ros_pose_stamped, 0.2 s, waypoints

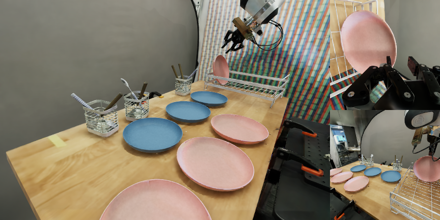R 652 -442 258, 65 -3 -76, 76 -4 65, 37. Camera 230 630 319, 59 -69 -42, -75 -66 3
pose: {position: {x: 0.6518, y: -0.4423, z: 0.2576}, orientation: {x: 0.680, y: 0.646, z: 0.240, w: 0.251}}
gripper: {position: 0.0366}

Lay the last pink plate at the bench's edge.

pose: {position: {x: 0.6642, y: -0.4426, z: 0.2430}, orientation: {x: 0.684, y: 0.649, z: 0.232, w: 0.241}}
gripper: {position: 0.0359}
